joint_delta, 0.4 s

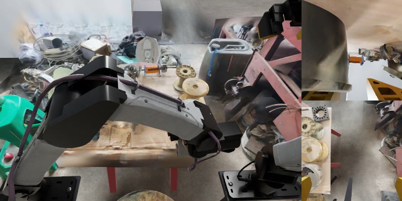R joints -12 77 99 -84 -6 -10, 275 -351 321, 48 1 -88, 1 -100 -1, 94. L joints -83 129 94 -54 -55 84, 193 -91 71, 82 11 -57, -19 98 -9, 27. Camera -150 11 551, 67 -3 -75, -4 -100 1

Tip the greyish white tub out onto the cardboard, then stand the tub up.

L489600612358418358501
